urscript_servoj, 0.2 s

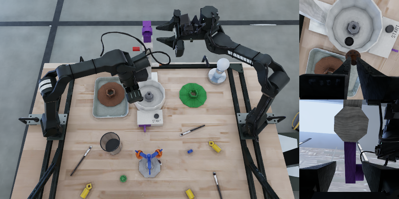R joints -48 103 85 17 -49 -5, 292 -28 369, -3 100 0, -100 -3 -8, 48. L joints 23 113 104 -72 0 6, 161 85 156, 7 -16 -98, -96 -29 -2, 10. Camera -294 4 1020, 42 1 -91, 0 -100 -1
servoj([-0.8315, 1.8044, 1.4855, 0.3050, -0.8628, -0.0850]) # right
rq_move(103) # right
servoj([0.4002, 1.9668, 1.8165, -1.2508, 0.0014, 0.1084]) # left
rq_move(224) # left

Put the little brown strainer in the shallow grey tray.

rq_move(100) # right
servoj([0.3860, 1.9053, 1.5852, -1.1543, 0.0009, 0.1039]) # left
rq_move(255) # left
